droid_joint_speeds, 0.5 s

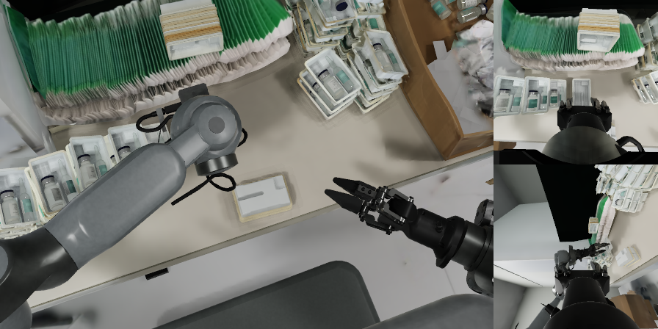R joints 4 11 -112 111 146 13 -68, 321 -162 227, 69 72 6, 2 6 -100, 74. L joints -2 -72 60 -81 -134 22 -73, 498 -14 59, 26 -1 -97, -2 -100 0, 60. Camera 121 48 1336, 24 -9 -97, -34 -94 0

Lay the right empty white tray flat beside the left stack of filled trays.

[0.00, 0.00, 0.00, 0.00, 0.00, 0.00, 0.00, 0.16, 0.01, -0.02, 0.09, 0.09, 0.02, 0.01, 0.12, 0.36]
